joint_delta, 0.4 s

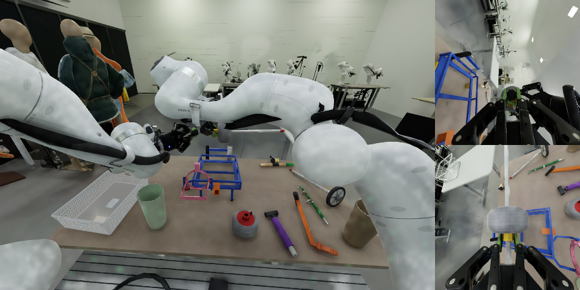R joints 34 43 38 -48 -60 72 146, 559 23 284, 36 -49 -79, -92 -7 -38, 28. L joints 21 -17 -43 -144 -155 130 60, 554 113 281, 76 -65 2, 0 2 100, 23. Camera -102 -27 571, 88 4 -47, 6 -100 1

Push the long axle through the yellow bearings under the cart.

R500501500501501502500472 L495518481523470521525477
